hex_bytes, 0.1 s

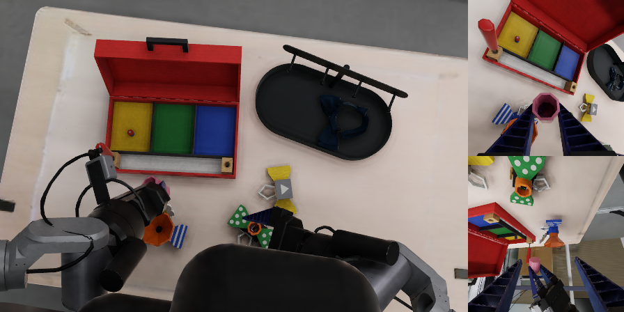R 14 1068 41, -66 72 21, -29 1 -96, 81. L -148 1070 140, 20 83 53, 86 -41 31, 34. Camera 1222, 0 98 18, 100 0 0

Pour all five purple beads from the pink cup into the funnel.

8038027FC80080080034B7B37E97FD7DF7C07F1FFF
